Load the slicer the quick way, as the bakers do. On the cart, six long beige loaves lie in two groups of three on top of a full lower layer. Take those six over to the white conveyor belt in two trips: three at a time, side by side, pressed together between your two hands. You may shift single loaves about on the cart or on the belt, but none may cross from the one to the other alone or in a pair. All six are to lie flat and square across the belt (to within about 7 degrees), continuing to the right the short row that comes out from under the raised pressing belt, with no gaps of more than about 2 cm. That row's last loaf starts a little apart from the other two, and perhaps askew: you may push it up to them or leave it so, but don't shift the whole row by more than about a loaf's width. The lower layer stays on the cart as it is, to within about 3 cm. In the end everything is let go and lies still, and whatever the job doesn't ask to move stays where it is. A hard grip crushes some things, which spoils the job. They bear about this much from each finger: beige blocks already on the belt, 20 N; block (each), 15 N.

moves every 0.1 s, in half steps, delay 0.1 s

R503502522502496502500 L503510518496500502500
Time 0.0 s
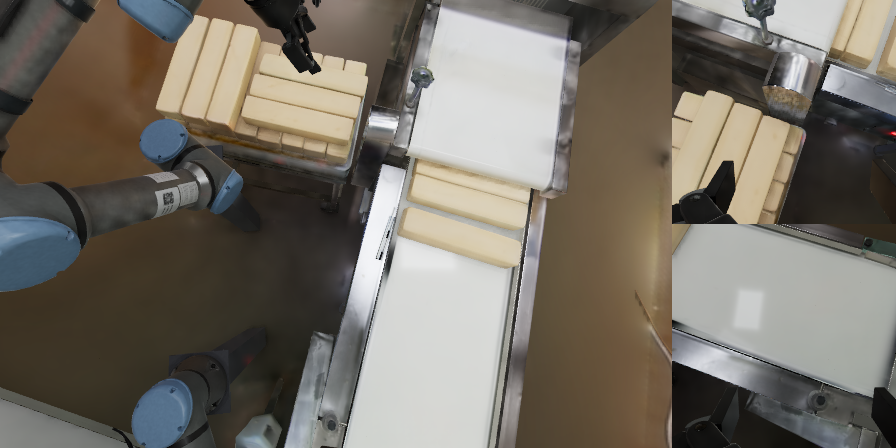C579 R517637176547588505509500400087 L501640362546589504512499401088

R505506546504494504500 L505520538492500504500
R510510582506488506500 L508538566486500508500
R509510598508488508500 L510544580482498509500
R512512626510482510500 L513558598478498513500
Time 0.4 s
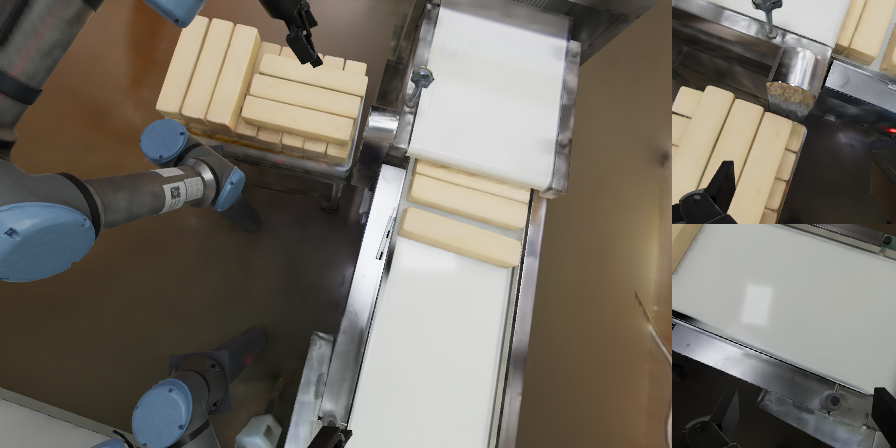C579 R517638183545589508512502401087 L502643367544590501512495401088

R514514640512482512500 L513562606476498513500
R515518655514478512500 L513568608474498513500
R513518656514480514500 L511566604474496511500
R511520658514478514500 L509566596474494511500
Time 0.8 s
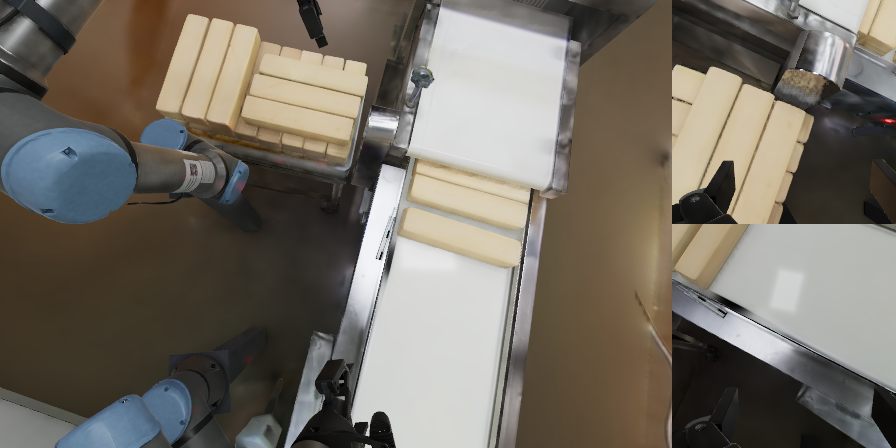C579 R520642210536591520525512404087 L505655388535592486515480403088

R511520660514478516500 L507568594474494509500
R509522660514478516500 L505570586474494509500
R507522660514480516500 L506570582474494509500
R503524660512480516500 L502572574474494509500
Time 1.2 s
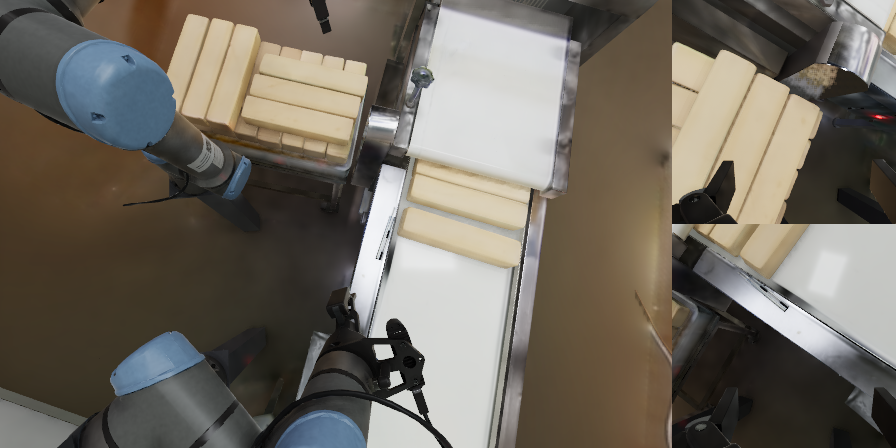C579 R522646239523592532536522409087 L506668404530591472520465408088

R503526660511478518500 L500574570474494507500
R499528662511478518500 L494578560474492507500
R497530662513478520500 L492580552474492507500
R493532662511478520500 L491582542476492505500
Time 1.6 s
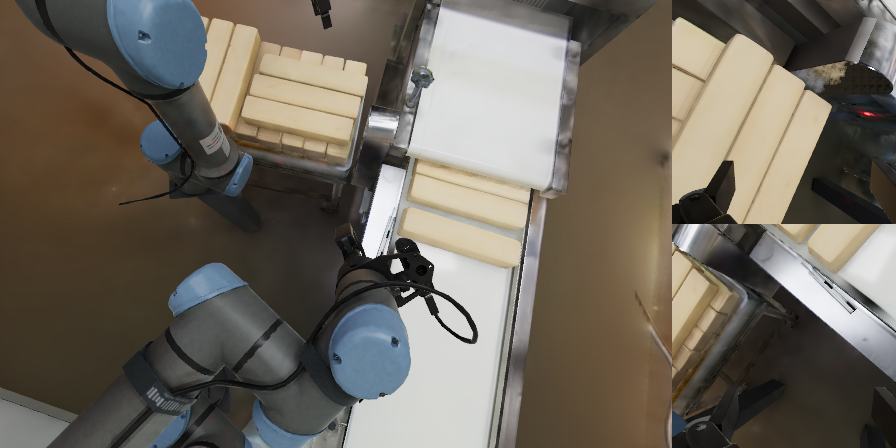C579 R522651268507591540544533417087 L506681416527587459526452416088

R491534662511478520500 L491582538478494503500
R483538662511478520500 L493582532482494503500
R479540659511480522500 L493580532484494504500
R473544657509478524500 L495580526488494504500
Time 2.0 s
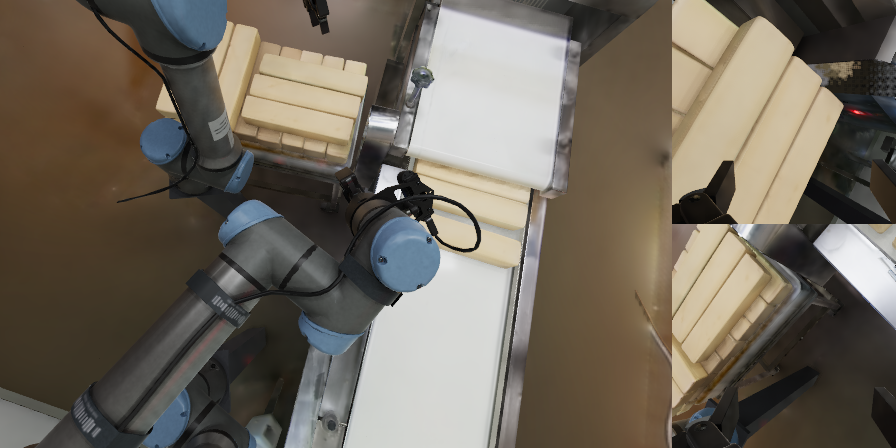C579 R520657296489588547549545426087 L504696422527581448530442424088

R469546655509478522500 L495578522488494502500
R465552653509480522500 L498576514492496502500
R463556651509482522500 L498574512494498500500
R462562645507482522500 L498562506
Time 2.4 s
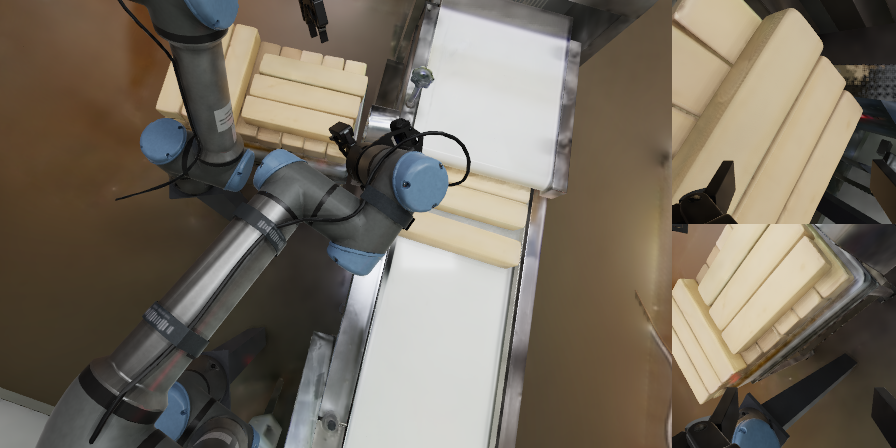C579 R514666324471582549551557435087 L503710426527578444533438429088

R458564641507482522500 L498554504
R454572629505484520500 L500530500
R450578621503488518500 L500514502
R445588600502490514500
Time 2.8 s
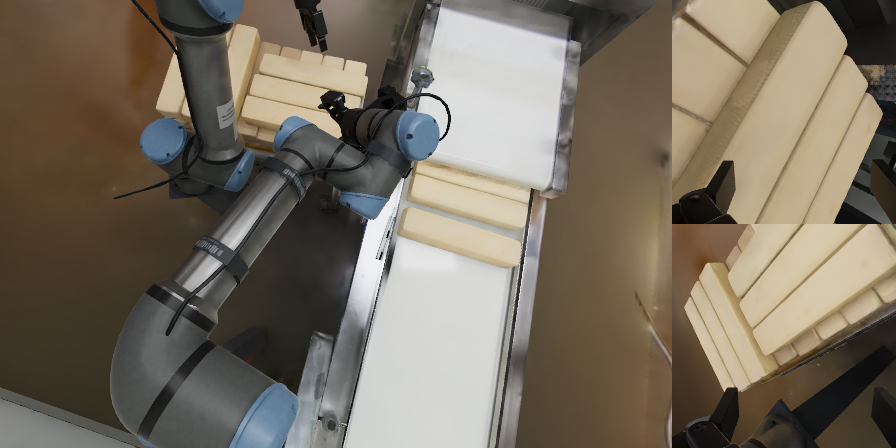C579 R506678349455575548549566443087 L503718426527578444533437430088

R443592588502492512500
R444594566502494508500
R448594556502496506500
R455590541502496504500
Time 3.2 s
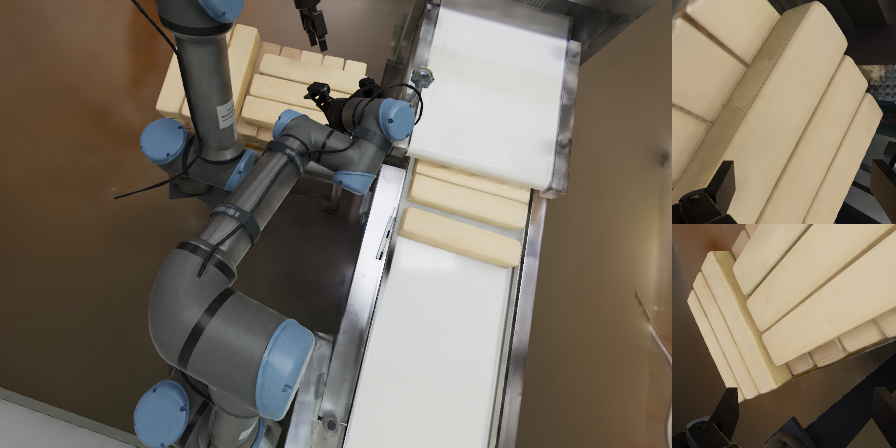C579 R497694363448571547547570446087 L503718426527578444533437430088

R459590533
R465580523500498504500
R467576517
R476562511
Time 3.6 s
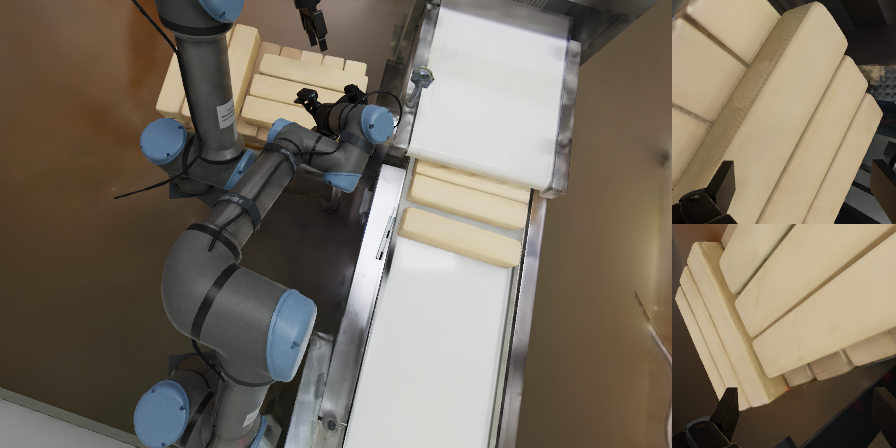C579 R490709369446570546546571447087 L503718427527578444533437430088

R480554507
R490530504
R496516500
hold
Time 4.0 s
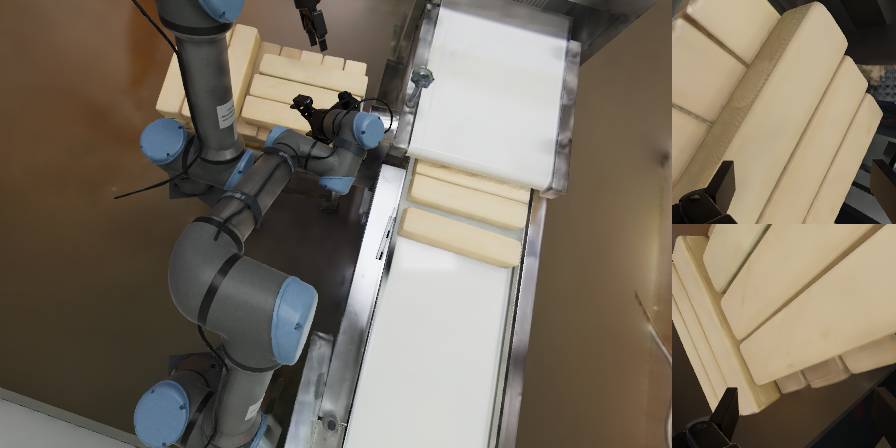C579 R487717370445570546546571447087 L503718427527578444533437430088

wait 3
R498520506 L502522500
R494540510 L502542502
R490558514 L504566502
R490558516498500498500 L504570502
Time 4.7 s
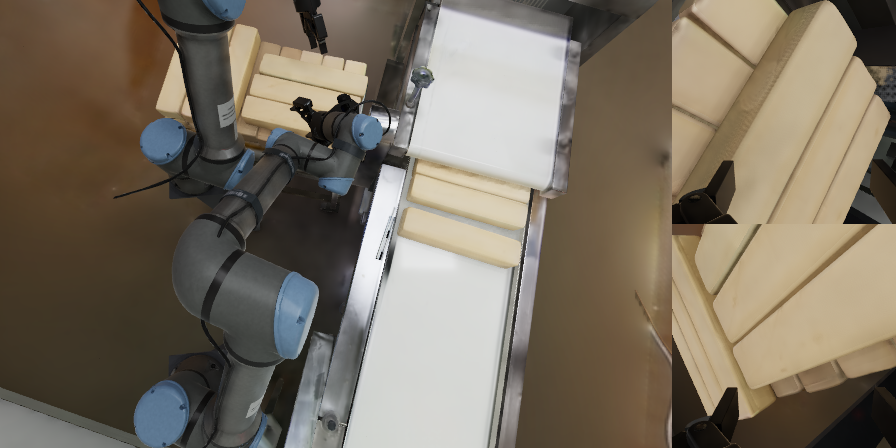C579 R486722371445570546546571447087 L503722427527578444533437430088

R488560514 L504572500
R488558514 L502568500
R486556512 L502564496
R486558510 L500562494
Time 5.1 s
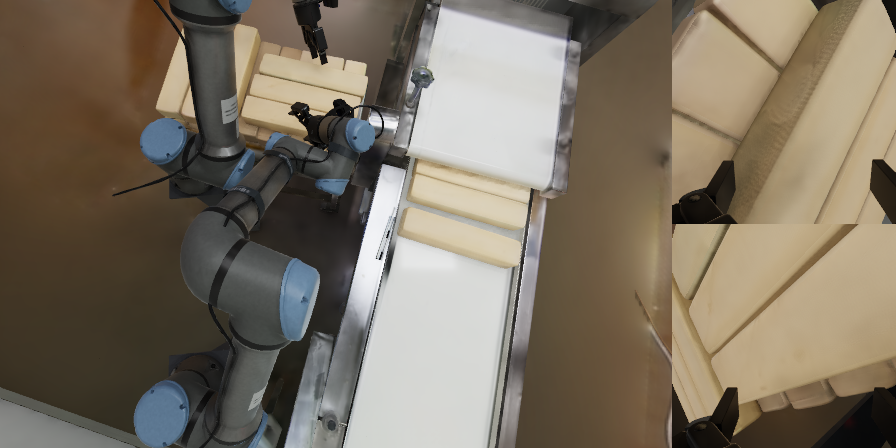C579 R484733373446571546547570446087 L504735427527578444533437430088

R484552510 L498548486
R482550509 L497538482
R480536515 L496520484
R477528519 L500510492
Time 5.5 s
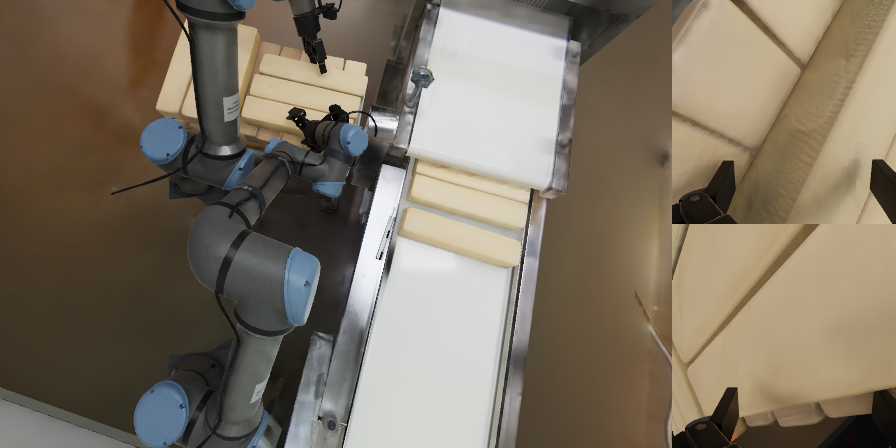C579 R481742375446571546547570446087 L503743425527578444533437430088

R483512524 L500500492
R492504516 L500500494
R498498508 L498500494
hold
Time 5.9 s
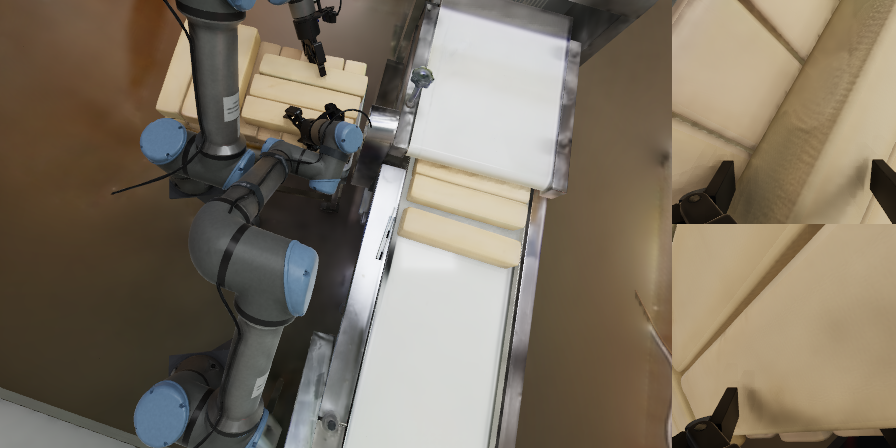C579 R478745378446571546547570446087 L503744424527578443533437430088

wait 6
R504498500498496502500 L498498500500504502500
R506496498496492506500 L494498500502510504500
R506496504498494506500 L494498496502508502500
R506500508 L494502490
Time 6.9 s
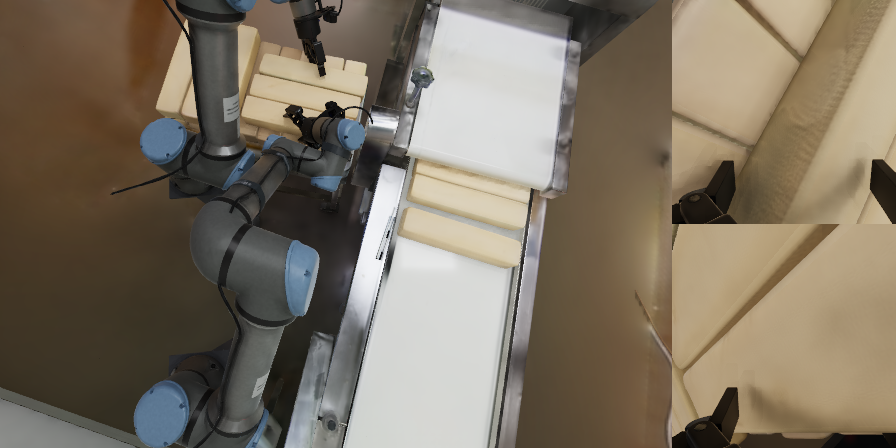C579 R479744378443570543547570447087 L502743424525579443532438428088

R504502510 L496502488
R502500510 L496500490
R502502506 L498500492
R500502506 L498500494
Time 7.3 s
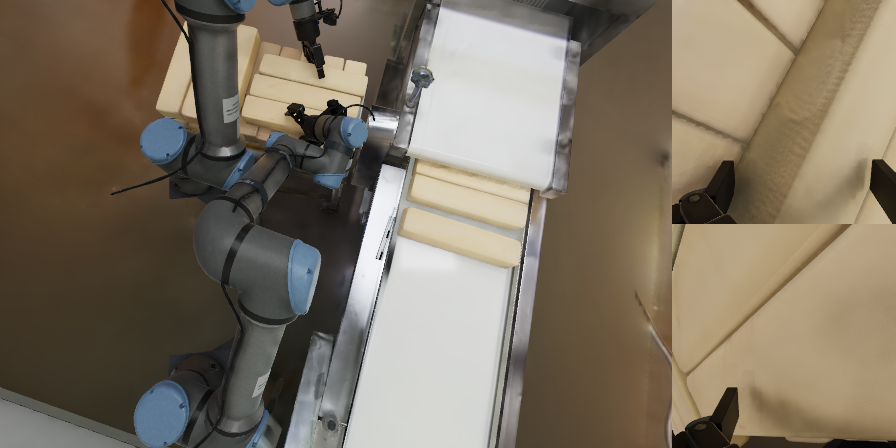C579 R479744380443570543546571447087 L502743422524579443531438428088

hold
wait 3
R500500502 L500500498
R500498502 L500500496
R500498504 L500500494
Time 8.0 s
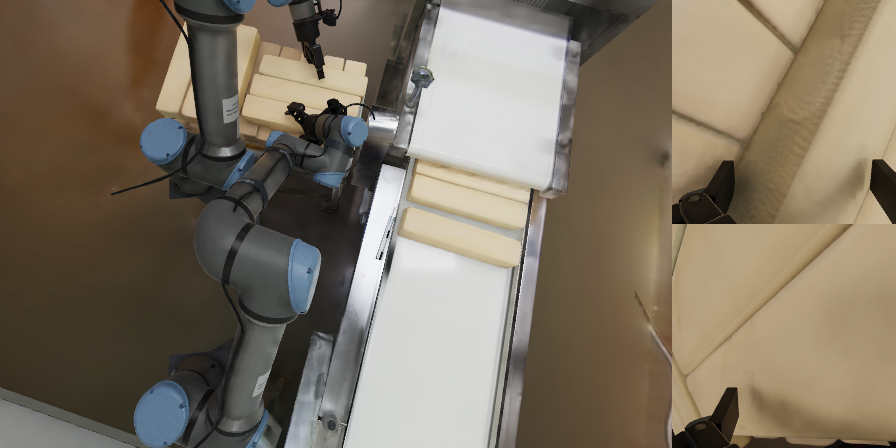C579 R479744380443570543546571447087 L502743422524579443531438428088

R500496504 L500500494
R500492504 L500498496
R500488504 L500494496
R500478504 L500486496
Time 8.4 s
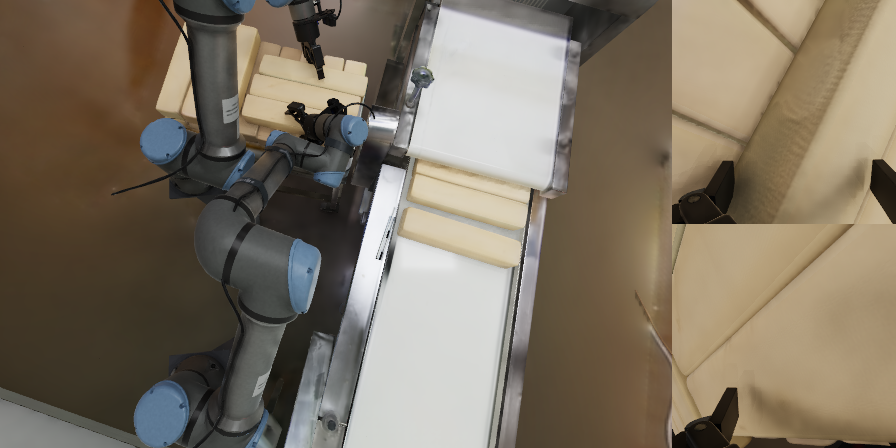C579 R480744381442570542546571446087 L502743422525579444531439427088

R500468504 L500480496
R500456504 L500474496
R500452504 L500470496
R500452504 L500470496
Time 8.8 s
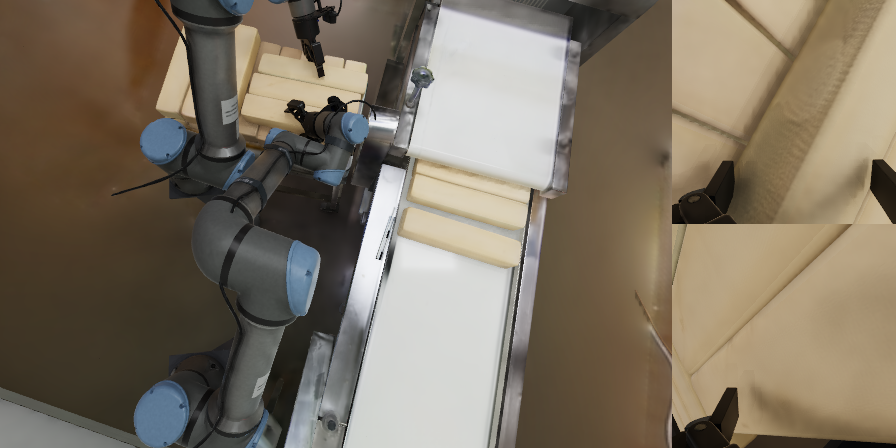C579 R480740381442570542546570446087 L502740421525579444531439427088

R500454504 L500472496
R500462504 L500478496
R500468504 L500482496
R500478504 L500492496
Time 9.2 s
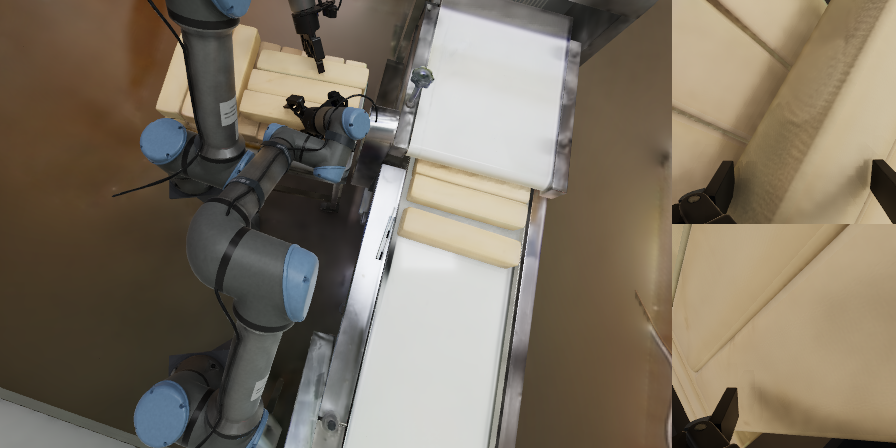C579 R479734380442570542546570446087 L502735421525579444531439428088

R500484504 L500496496
R500488504
R500488504
R500488504
R500488504
R500488504
R500488504
R500474504502496500500 L496486498498498502500
R500462502502494500500 L492472498498494502500
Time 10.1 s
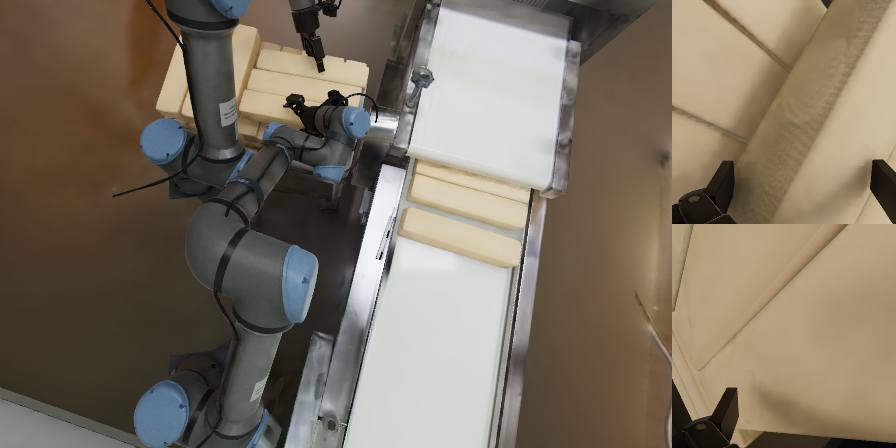C579 R479733380442570542546570446087 L502734421525579444531439427088

R500440500502490500500 L486454500498492502500
R500432498504490498500 L484446498498490500500
R500418496504486498500 L482432495498488500500
R500412492504486500500 L482422491500486500500
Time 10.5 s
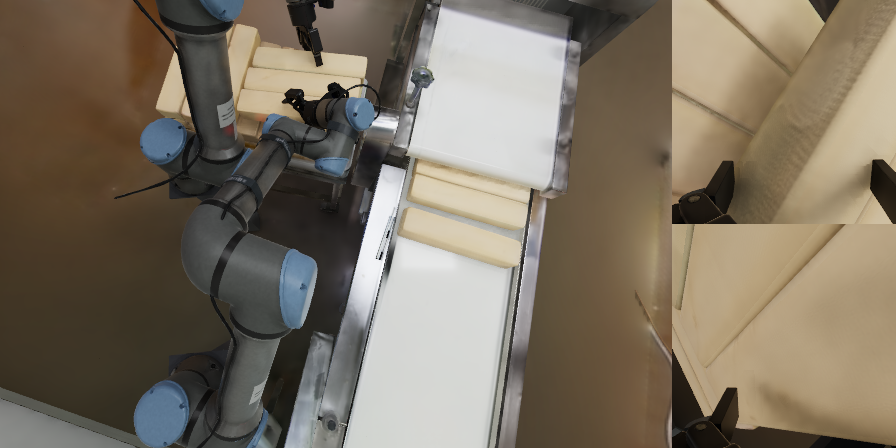C579 R479726380440570538549570448087 L499727422527579444535438430088

R500398486502486500500 L480410485500486500500
R501392480502488500500 L481406479498486500500
R499388474504490500500 L485404472498490500500
R501392470504490500500 L487406464498492500500
